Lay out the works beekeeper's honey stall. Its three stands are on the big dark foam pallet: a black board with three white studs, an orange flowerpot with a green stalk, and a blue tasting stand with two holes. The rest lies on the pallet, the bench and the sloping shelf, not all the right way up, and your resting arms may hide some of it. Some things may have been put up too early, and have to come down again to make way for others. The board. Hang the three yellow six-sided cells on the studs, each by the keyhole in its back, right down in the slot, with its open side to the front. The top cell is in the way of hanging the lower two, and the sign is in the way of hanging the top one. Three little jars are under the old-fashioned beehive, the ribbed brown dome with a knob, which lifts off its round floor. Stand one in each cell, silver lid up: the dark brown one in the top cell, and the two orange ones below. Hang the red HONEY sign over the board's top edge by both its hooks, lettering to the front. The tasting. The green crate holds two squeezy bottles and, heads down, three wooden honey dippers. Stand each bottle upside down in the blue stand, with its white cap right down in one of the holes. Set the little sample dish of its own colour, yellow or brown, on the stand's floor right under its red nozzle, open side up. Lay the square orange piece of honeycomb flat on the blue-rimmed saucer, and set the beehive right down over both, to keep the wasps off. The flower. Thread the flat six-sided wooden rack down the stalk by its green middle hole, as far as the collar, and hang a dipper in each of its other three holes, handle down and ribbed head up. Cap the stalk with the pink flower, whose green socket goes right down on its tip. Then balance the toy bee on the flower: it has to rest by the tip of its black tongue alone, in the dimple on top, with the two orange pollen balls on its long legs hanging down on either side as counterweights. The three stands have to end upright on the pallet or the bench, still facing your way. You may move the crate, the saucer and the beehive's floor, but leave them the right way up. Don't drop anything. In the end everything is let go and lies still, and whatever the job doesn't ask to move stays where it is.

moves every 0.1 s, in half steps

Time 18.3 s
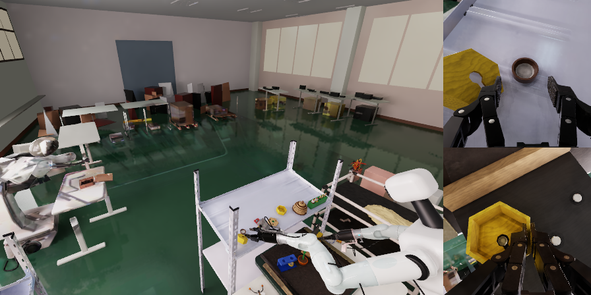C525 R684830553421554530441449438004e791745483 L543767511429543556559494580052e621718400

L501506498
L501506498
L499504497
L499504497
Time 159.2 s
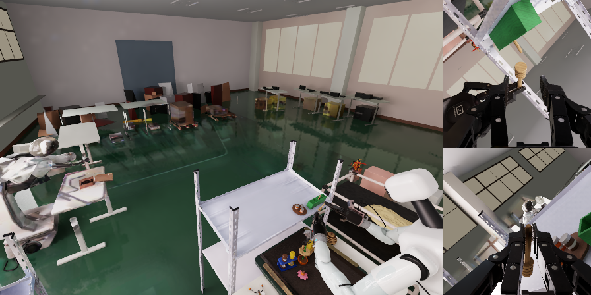C525 R684750563416472546512573567008e792742488 L669759544535511593431436534035e641743394

R492498490
hold
hold
hold
L506498509
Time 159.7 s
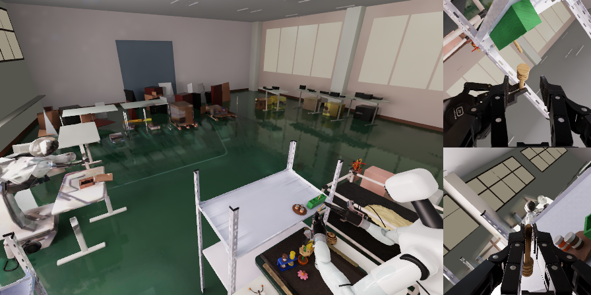C525 R683749561416471545511573567008e790742487 L669759544535511593431436534035e641743394

L512496519
L520490532
L525488539
L523490543
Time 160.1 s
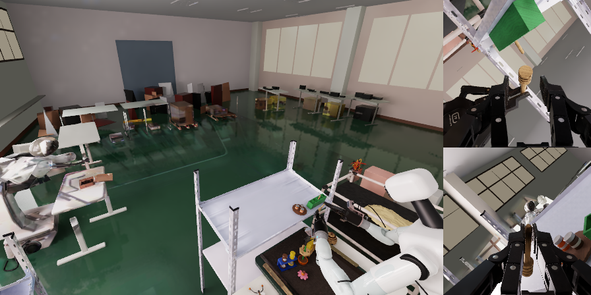C525 R683750561416471545511573567008e790742487 L673759549535512593431436534035e642744399

L519494542
L512496531
L509496520
L504498509501500503465
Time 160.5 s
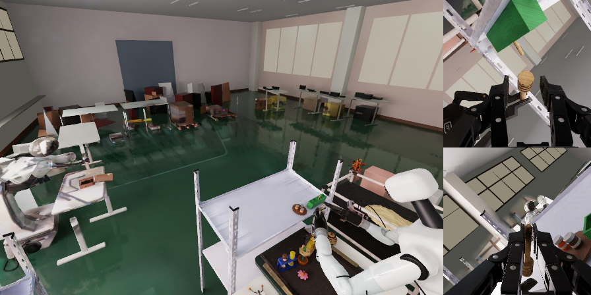C525 R683750562416471545511573567008e790742487 L674759554535511593431436534030e643744404

L502498504501500503465
L502496501500500500476
L502496501500500500484
L502496501500500500484
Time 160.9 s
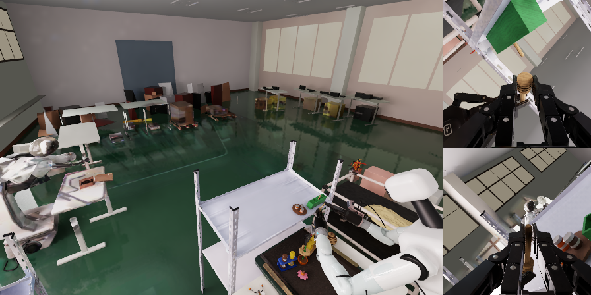C525 R683750562416471546511573567008e791742487 L674759555534512593431436533017e643744405

L502496501502502501484
R498500499500500500515
R500500500500500500515
R500500500500500500512
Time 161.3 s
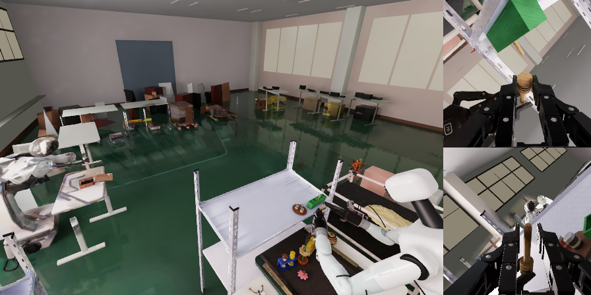C525 R683750562416471545511573567020e791742487 L675759555535511593432435534017e643744405

hold
hold
hold
hold
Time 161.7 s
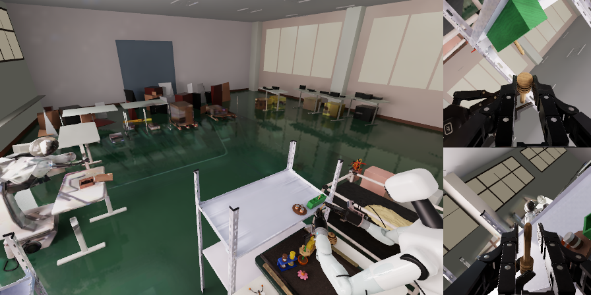C525 R683750562416471545511573567021e791742487 L675759555535511593432435534017e643744405

R510504495
R521508489
R539514482
R551516478501500498500
